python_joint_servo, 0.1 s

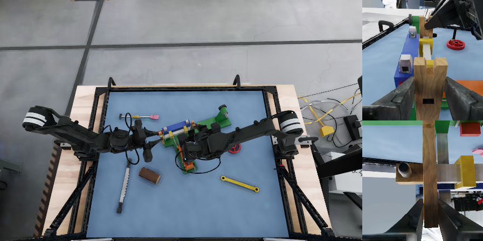R joints 8 113 78 -37 58 -112, 86 -37 140, 81 29 -50, -34 94 0, 12. L joints -6 79 13 48 -25 -7, 38 117 129, 33 -91 -26, -94 -34 0, 28. Camera -301 10 1031, 42 1 -91, 0 -100 -1
right.servo_j([0.142, 1.971, 1.361, -0.652, 1.015, -1.946])
right.gripper.move(0.012)
left.servo_j([-0.100, 1.387, 0.228, 0.846, -0.434, -0.126])
left.gripper.move(0.028)

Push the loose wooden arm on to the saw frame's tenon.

right.gripper.move(0.000)
left.servo_j([-0.096, 1.404, 0.238, 0.855, -0.429, -0.123])
left.gripper.move(0.000)
